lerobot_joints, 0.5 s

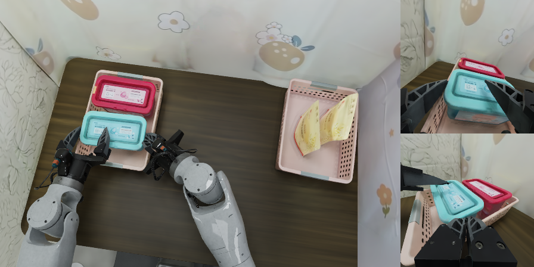R joints -89 -85 59 -106 -10 34 33, 391 146 87, 45 78 -43, 87 -49 1, 0. L joints 131 -80 -106 -128 -31 16 -2, 377 295 116, 96 0 -29, 7 -97 24, 79. Camera 202 -51 954, 26 5 -96, 19 -98 0
{"right_j1.pos": -88.9, "right_j2.pos": -85.4, "right_j3.pos": 59.1, "right_j4.pos": -105.6, "right_j5.pos": -9.6, "right_j6.pos": 33.6, "right_j7.pos": 32.8, "right_grip.pos": 0, "left_j1.pos": 130.8, "left_j2.pos": -79.7, "left_j3.pos": -105.5, "left_j4.pos": -128.3, "left_j5.pos": -30.5, "left_j6.pos": 16.4, "left_j7.pos": -1.9, "left_grip.pos": 100}

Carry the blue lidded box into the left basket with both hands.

{"right_j1.pos": -89.5, "right_j2.pos": -83.7, "right_j3.pos": 60.0, "right_j4.pos": -107.3, "right_j5.pos": -8.2, "right_j6.pos": 33.3, "right_j7.pos": 34.8, "right_grip.pos": 0, "left_j1.pos": 130.7, "left_j2.pos": -78.7, "left_j3.pos": -107.4, "left_j4.pos": -128.1, "left_j5.pos": -33.1, "left_j6.pos": 17.8, "left_j7.pos": -4.7, "left_grip.pos": 100}
